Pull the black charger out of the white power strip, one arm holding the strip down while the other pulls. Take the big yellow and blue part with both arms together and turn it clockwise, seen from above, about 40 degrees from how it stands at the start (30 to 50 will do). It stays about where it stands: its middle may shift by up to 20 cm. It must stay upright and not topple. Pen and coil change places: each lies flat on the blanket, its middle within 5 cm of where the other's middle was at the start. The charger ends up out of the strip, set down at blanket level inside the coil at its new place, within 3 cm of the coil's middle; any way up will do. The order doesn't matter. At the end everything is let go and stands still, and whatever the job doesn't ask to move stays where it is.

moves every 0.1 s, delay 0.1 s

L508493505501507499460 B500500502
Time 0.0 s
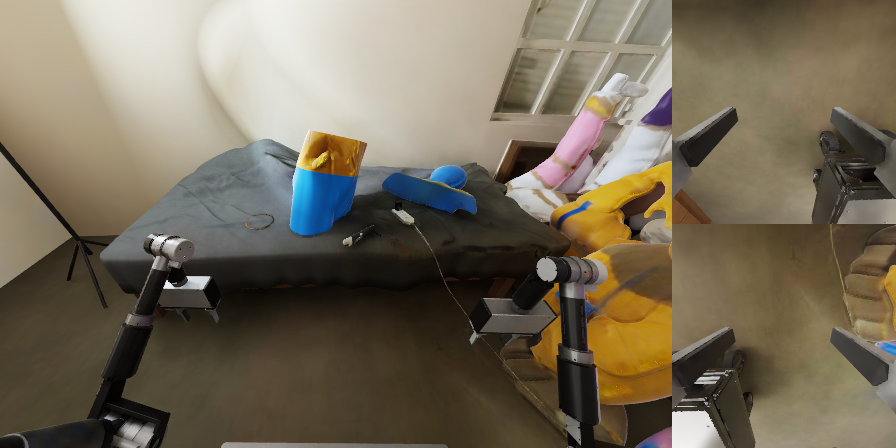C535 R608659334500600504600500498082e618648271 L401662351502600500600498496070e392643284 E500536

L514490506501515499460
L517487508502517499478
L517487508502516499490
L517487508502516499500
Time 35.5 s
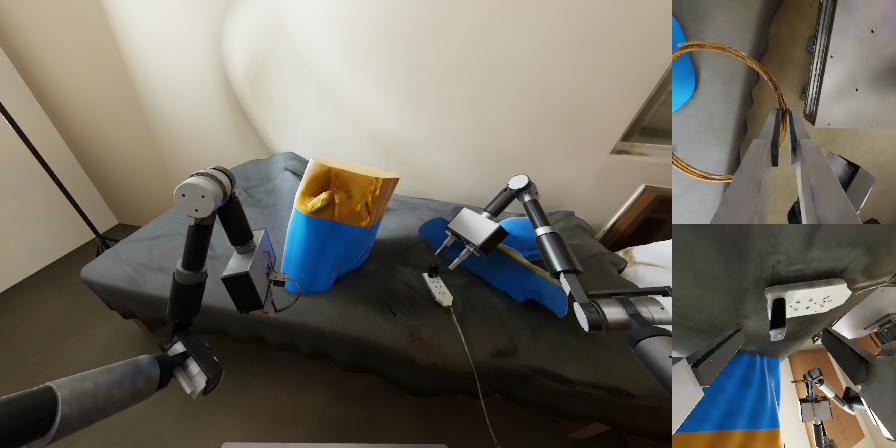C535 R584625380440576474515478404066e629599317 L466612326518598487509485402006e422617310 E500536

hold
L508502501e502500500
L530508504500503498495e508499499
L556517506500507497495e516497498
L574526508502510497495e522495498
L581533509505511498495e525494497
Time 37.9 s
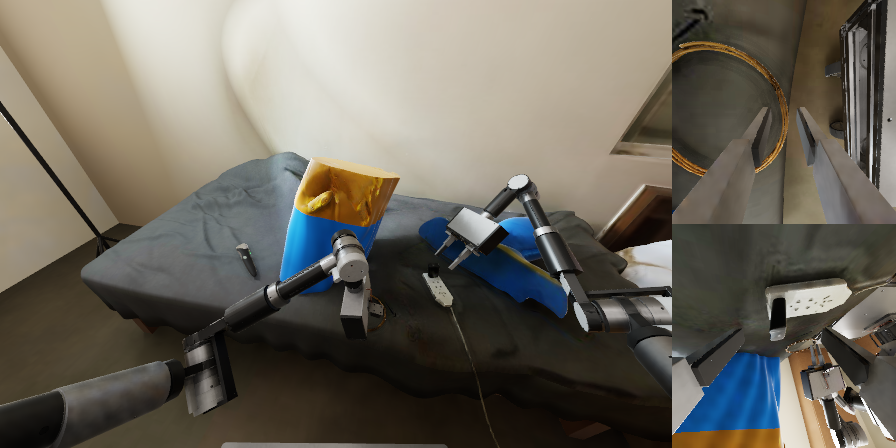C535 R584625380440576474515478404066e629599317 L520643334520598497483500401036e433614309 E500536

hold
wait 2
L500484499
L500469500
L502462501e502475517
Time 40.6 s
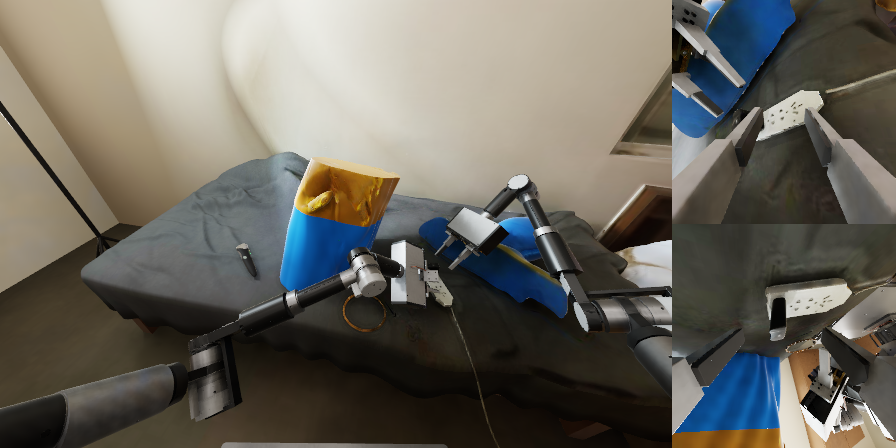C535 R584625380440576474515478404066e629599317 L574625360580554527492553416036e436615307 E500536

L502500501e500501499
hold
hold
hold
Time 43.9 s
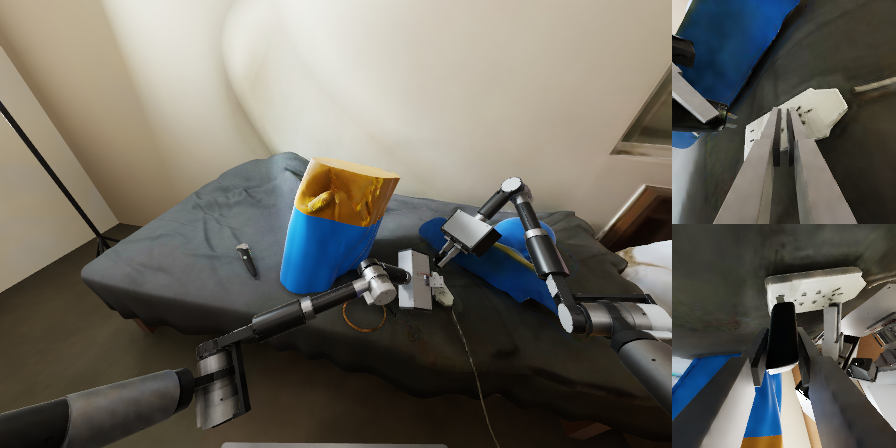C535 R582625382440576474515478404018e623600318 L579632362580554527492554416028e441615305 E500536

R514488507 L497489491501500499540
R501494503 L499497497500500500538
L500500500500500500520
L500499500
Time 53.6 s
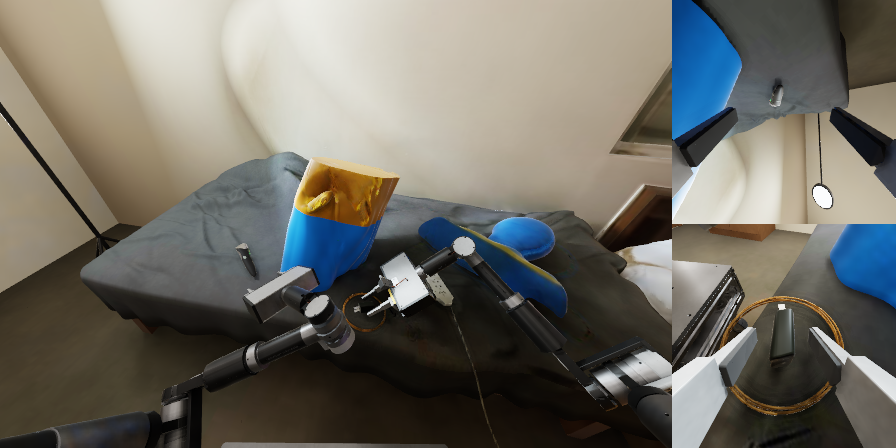C535 R521632349423562487483500599056e630624298 L450623357444553563426501433081e423635292 E500536

R500465501501500500538
R500481501501500500513e493497506
R500494501e494503500
hold
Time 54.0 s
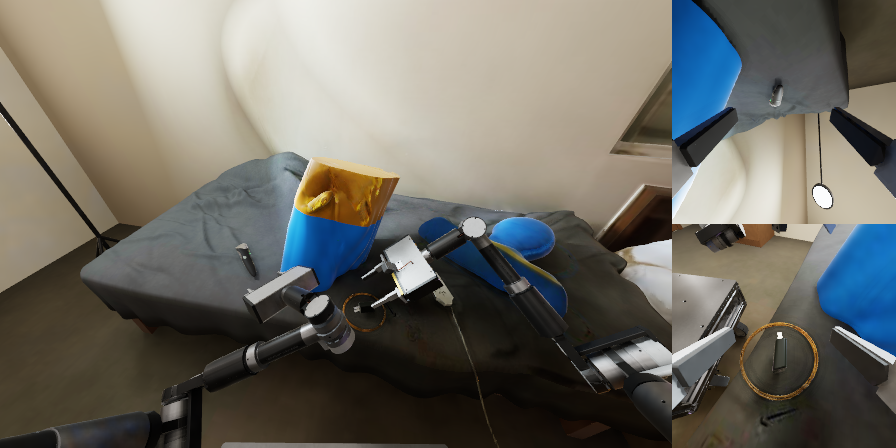C535 R522624350423562487483499599082e629622301 L450623357444553563426501433081e423635292 E500536

hold
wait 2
R503495514501505501500e498501500
R513483550503516504500e496502499
R531469587505529508500e493504498
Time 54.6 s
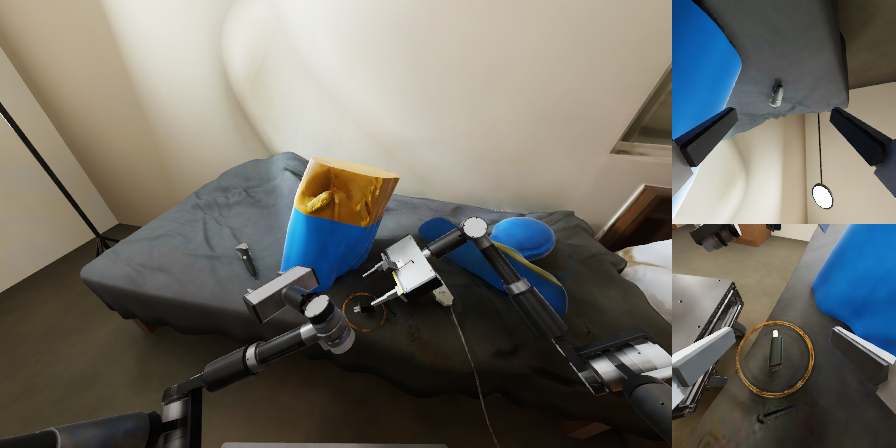C535 R526620364420560503500495600082e628623301 L450623357444553563426501433081e423635292 E500536

R553462607504537511500e491506497
R571466604503538511500e491505497
R572476583501533510500e493505497
R551487550500521507500e496503498
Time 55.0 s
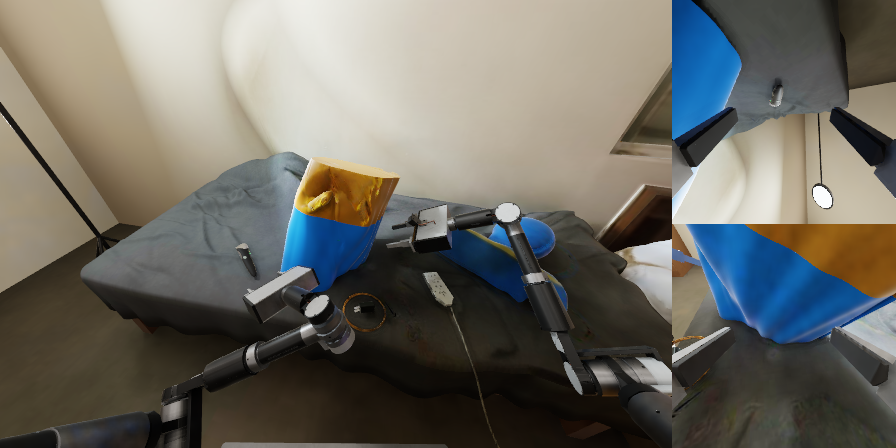C535 R553607403424547545549495587082e625624300 L450623357444553563426501433081e423635292 E500536

R521496518500508503500e498501499
R504500503
hold
hold
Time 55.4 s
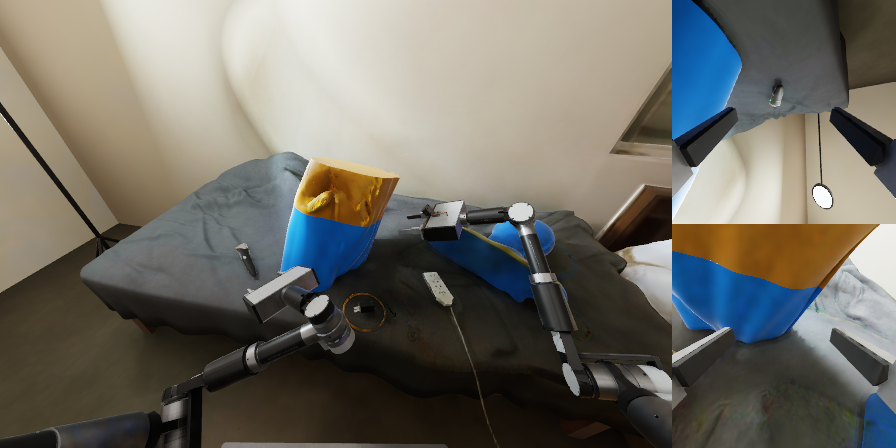C535 R556608406426547548552496585082e624625300 L450623357444553563426501433081e423635292 E500536

hold
R500499505e498498503
R501499519500502501500e493494508
R503501537500505503500e487491514
R502503550500507504500e482486519
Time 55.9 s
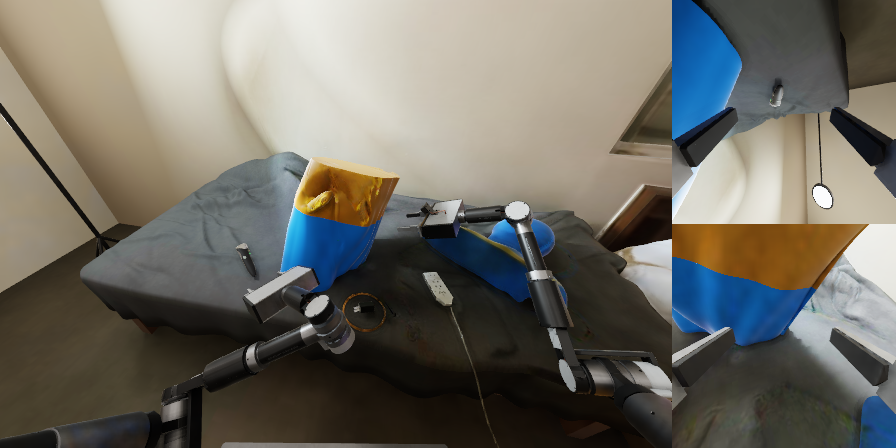C535 R557608414426545550556498583082e621622303 L450623357444553563426501433081e423635292 E500536

R500506556500508503500e477482523
R496510558499507502500e474478525
R492515555498507501500e473475525
R489518548498506500500e473475522
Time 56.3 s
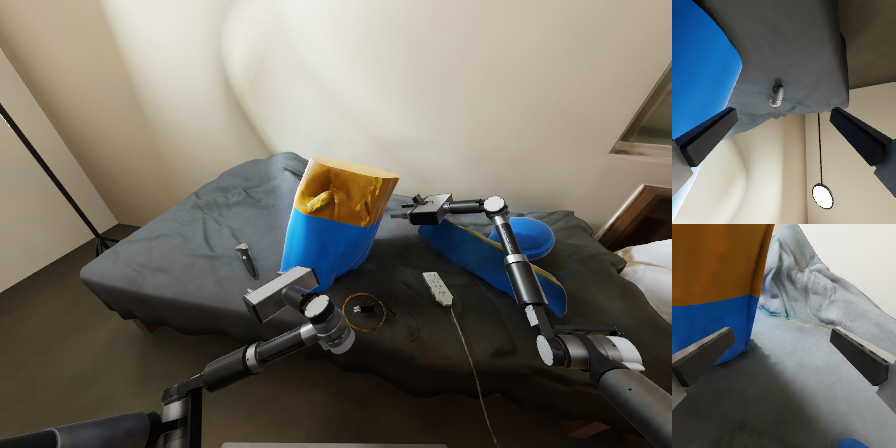C535 R556615441432544559566500575082e611613313 L450623357444553563426501433081e423635292 E500536

R486520539498504499500e475476519
R485518530498503499500e478478516
R486515520498502498500e483484511
R490509510e490490506
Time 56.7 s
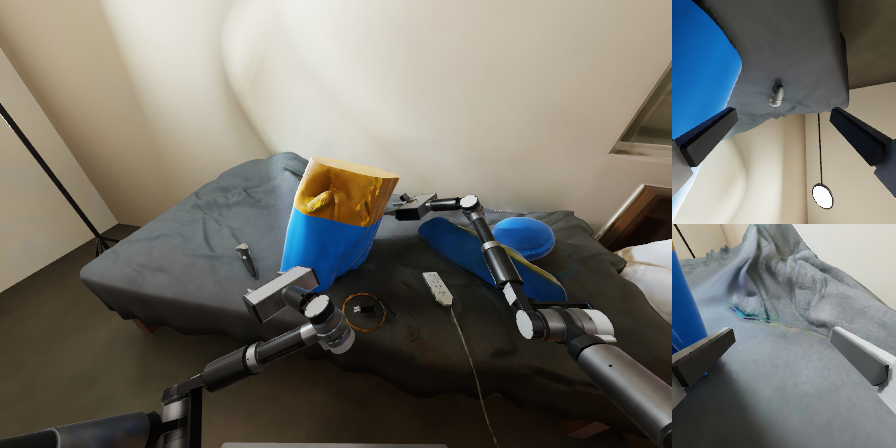C535 R551622451436547561569501572082e604607318 L450623357444553563426501433081e423635292 E500536

R496503503e497497502
hold
hold
hold
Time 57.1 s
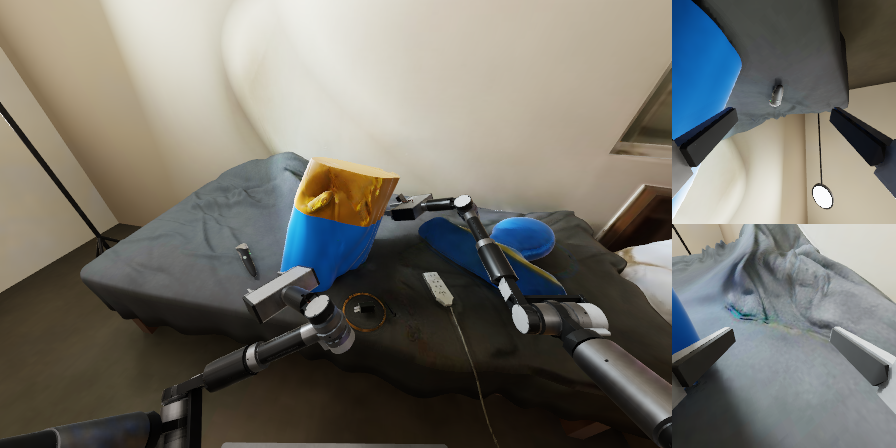C535 R550622452436547561569501572082e602605319 L450623357444553563426501433081e424635292 E500536

hold
R497500498 L503500502
R494500495 L507500505
R493500494 L508500505
R494500495 L507500505e512501494
R496500497 L505500504e512503492
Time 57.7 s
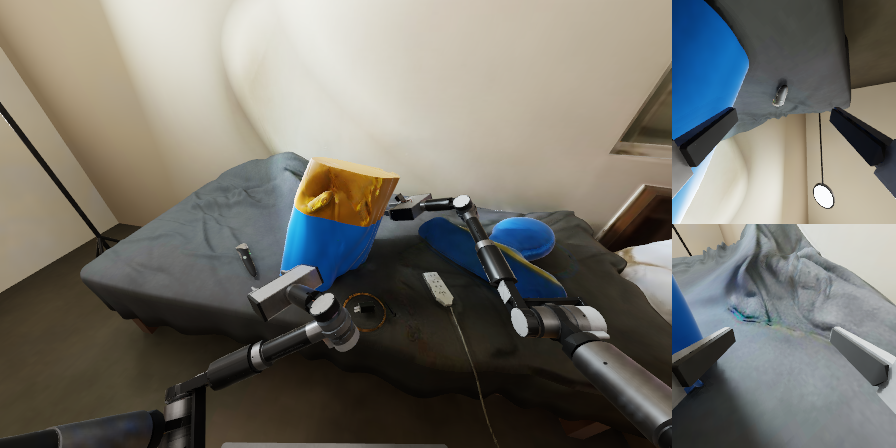C535 R548621451436547561569500572082e601607318 L454622360444553564425502433081e426634292 E500536

R496501497 L505501502
R496501496 L505500503
R496501496 L505500503
R497500497e493505497 L503500502
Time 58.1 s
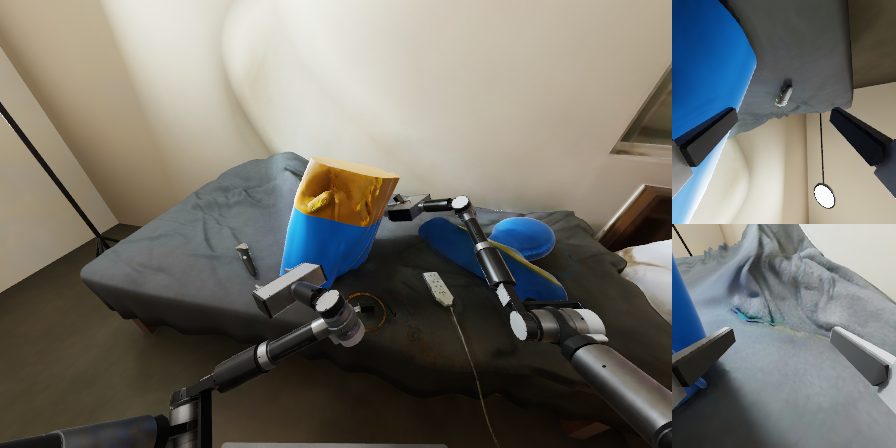C535 R546621450436547561569500572082e601608317 L455623360444553563426501433082e429634291 E500536

R495497496e492505497 L504496504
R492493494 L507494506e512495500
R492493493 L508492507e513494501
R492493493 L508493506
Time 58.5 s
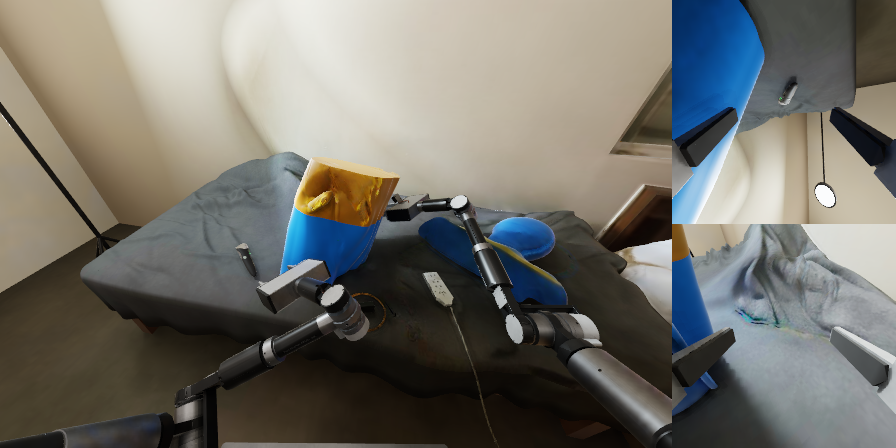C535 R545620448437547561570500572082e599610316 L458621363444553563426501433082e432633291 E500536

R495496495 L505496504
R498500498 L502499502
L501499501
R498499500
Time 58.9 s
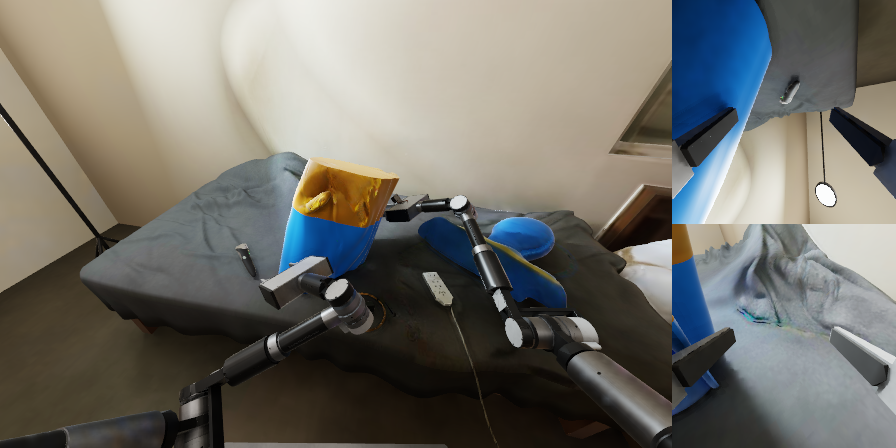C535 R544620447437547562570500572081e599612315 L458620363443553563426500433081e433632292 E500536

R498499499
R498499499
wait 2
R501500496500501500500 L498499506500502500500
R504499493501503501500 L496499511501504500500
R506499493500503501500 L494500512501505500500
R506500493500503500500 L494500512500505500500
R506500493500503500500 L494500512500506500500
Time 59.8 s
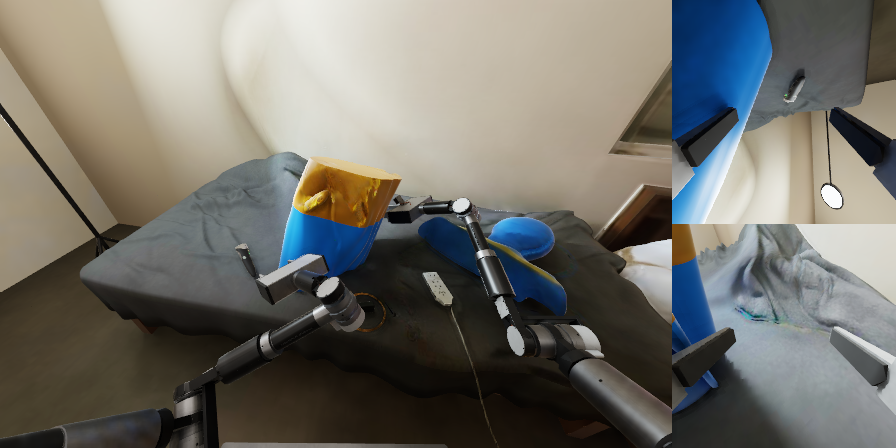C535 R548620444441547565574499568081e601616312 L456620368448553567421500438081e428633293 E500536

R506500493500503501500 L495500513500506499500
R505500493500503501500 L494499513501506499500
R506500493499503501500 L494500512500506500500
R505500492499503500500 L495500512500505500500
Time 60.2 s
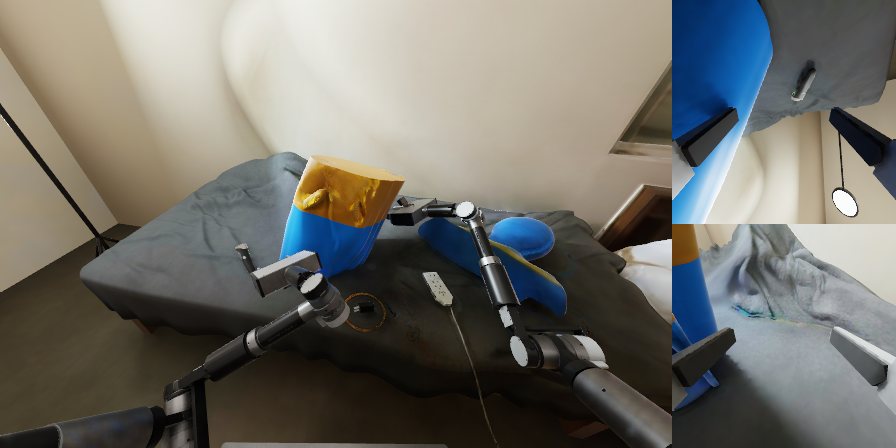C535 R550620442443547568576500564081e601620309 L453620373453553571417501445080e423633294 E500536

R505500492500503500500e496510491 L496500513500505500500
R504499492500503501500e495510491 L496500513500506500500
R503499493500503501500 L496500513500506500500
R504500492500503500500 L496500513500506500500e491504497
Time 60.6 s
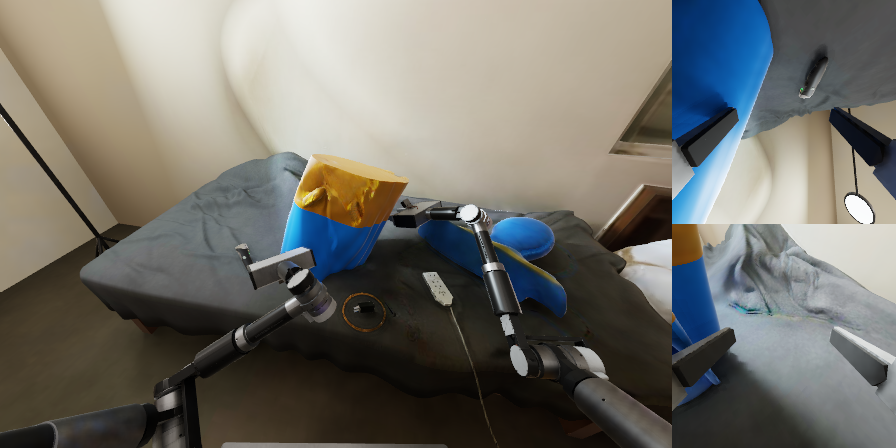C535 R553620439447547570580500560081e601623306 L451620378459553574412500452081e418634295 E500536

R504499492500503501500 L496500513500506500500e492504496
R504500492500503501500 L496501512500505499500
R504500492500504500500 L496500512501505500500
R504500492500503500500 L496500513500506500500
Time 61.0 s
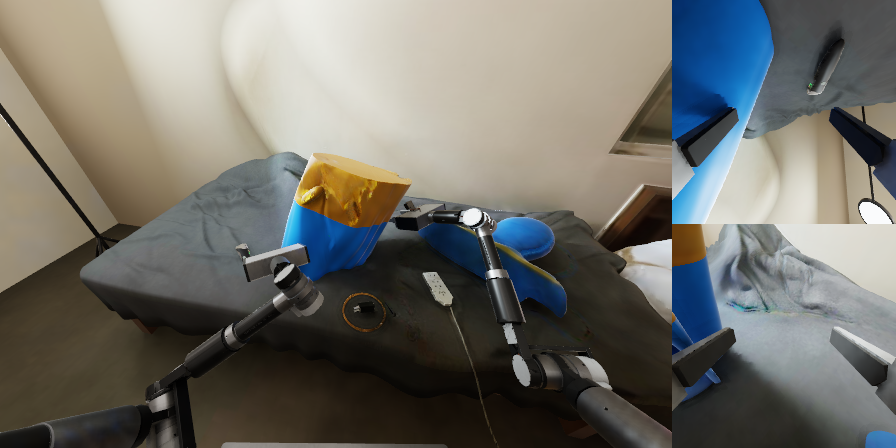C535 R556620435451547574583499556081e602627302 L450619384467552578408501460081e412635295 E500536

R503500492500503501500 L497501513500506500500
R503500492500503501500 L497500513500505500500
R503500492500503500500 L498500513500505500500
R503500492500503500500 L498500513500506500500
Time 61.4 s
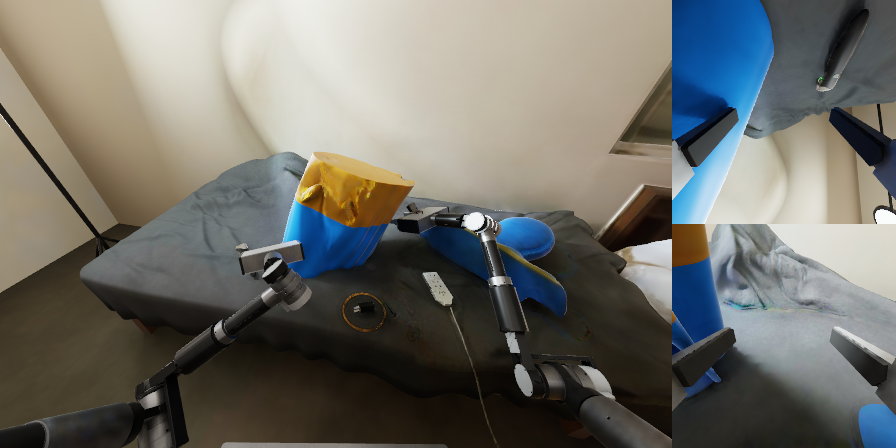C535 R558620432455547576586499551081e603630299 L448619390473552581405501468081e408635295 E500536

R502500492500503501500 L498500513500506500500
R503500492499503501500 L498500513500505500500e494501499
R503500492499503500500 L498500513500505500500e494501498
R502499492500503500500 L498501513500505499500
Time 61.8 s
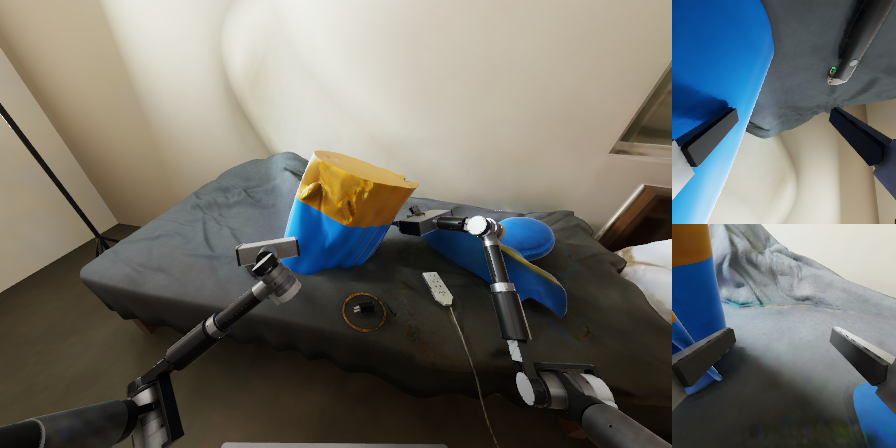C535 R560620430458547577588500548081e603632297 L448619395479552583403501475081e404634296 E500536

R502499492500503501500 L498500513500506500500
R502500492500503501500 L498500513500506500500
R501500492500503500500 L499500514500505500500
R501500491500503500500 L499500514500505500500
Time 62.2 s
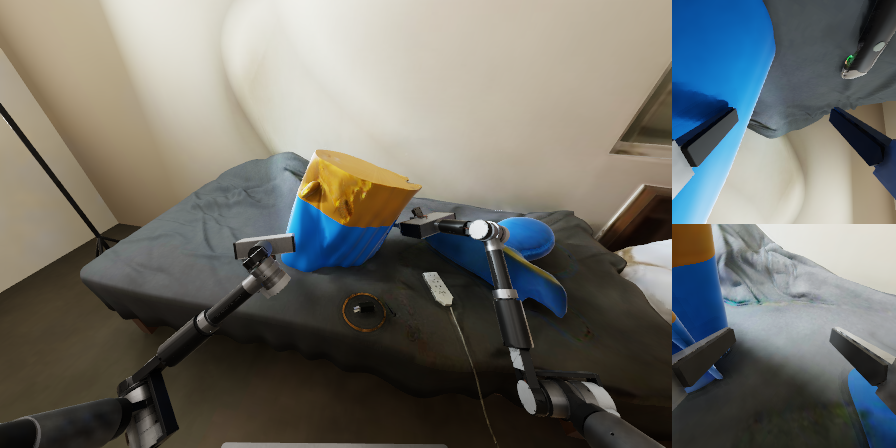C535 R561620427462547579590500543081e603634294 L447619401486552584402501483081e400634297 E500536

R501500491500503501500 L500501513500505500500
R501500492500503501500 L499501513500505500500
R501500492500503500500 L499500513500506500500
R501500492500503500500 L499500513500506500500
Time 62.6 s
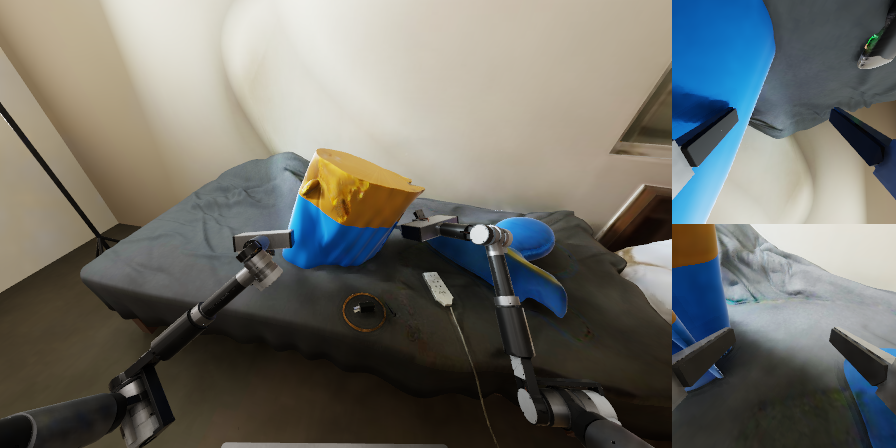C535 R563620423466547581592500539081e602636291 L447619407493552585400501491081e396632298 E500536

R501500492500503501500 L499500513500505501500
R505500495 L494501507
R509500498 L489500502
R512500500 L488500500
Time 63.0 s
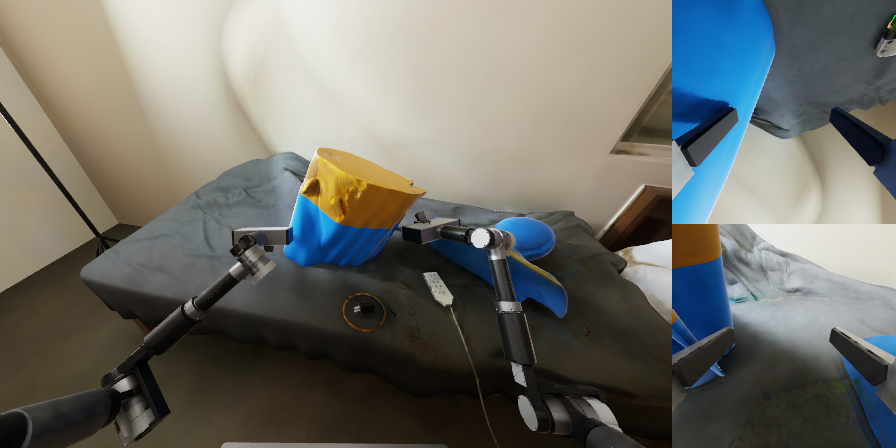C535 R563619421466547582593501538081e602638289 L446619410497552585400501496081e392631299 E500536

R513500500 L487500500
R521492500 L480492499
R528484501 L472483499
R531480502 L469480500
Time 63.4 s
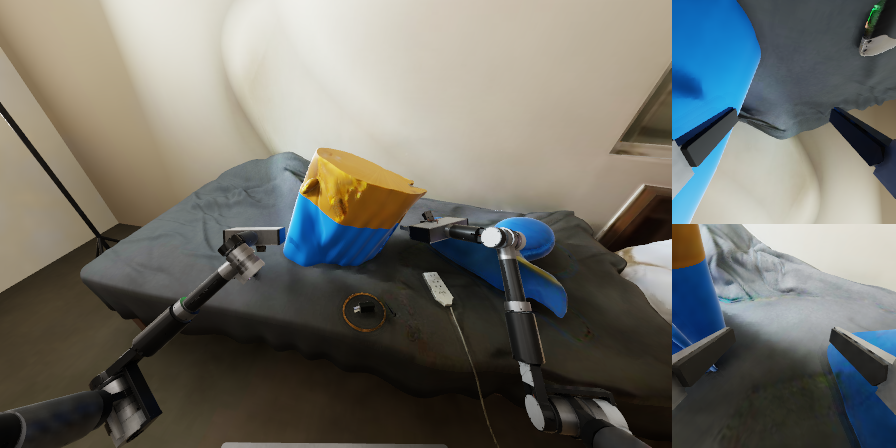C535 R573615421466547582593501538081e607636291 L436615409497552585400501497081e386630298 E500536

R531479501 L469480500
R518488501 L482488500
R506496501 L495496500
L500500500
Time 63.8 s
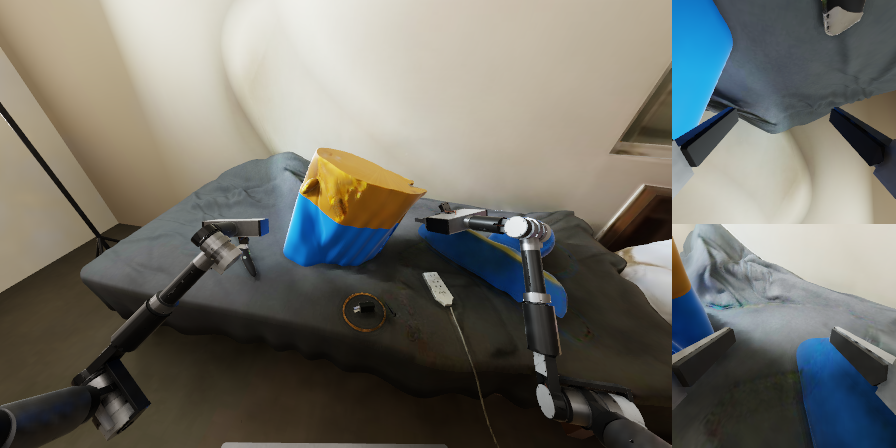C535 R580611421467546582593501537081e611634292 L430611409497552586400501496081e381629299 E500536

hold
hold
hold
hold
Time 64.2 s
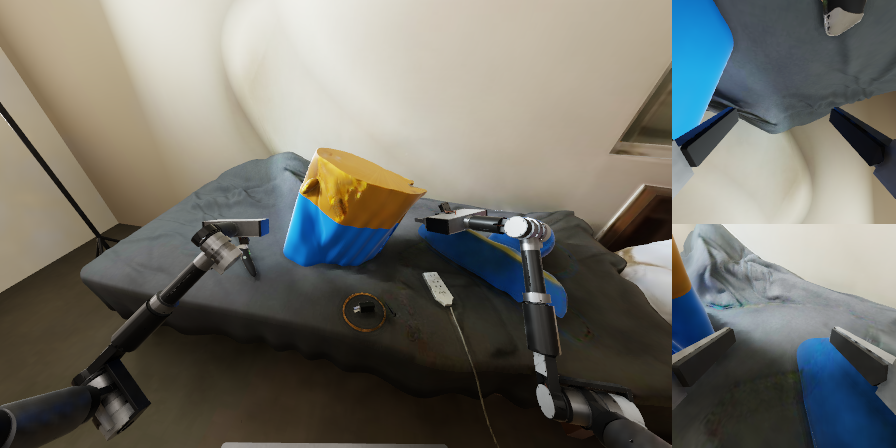C535 R580611421467546582593501537081e611634292 L430611409497552586400501496081e381629299 E500536

hold
hold
hold
hold
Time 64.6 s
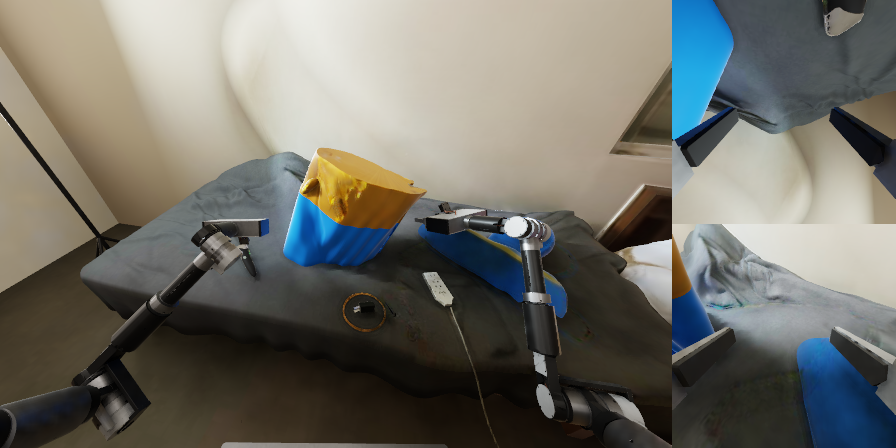C535 R580611421467546582593501537081e611634292 L430611409497552586400501496081e381629299 E500536

hold
hold
hold
hold
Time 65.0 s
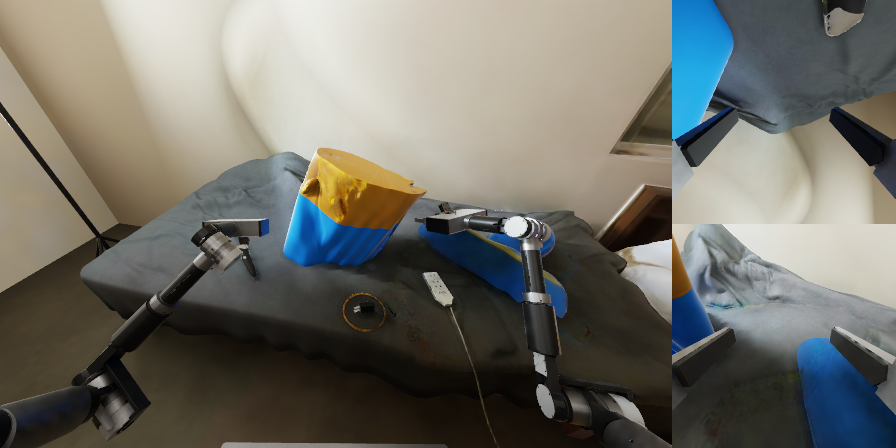C535 R580611421467546582593501537081e611634292 L430611409497552586400501496081e381629299 E500536

done
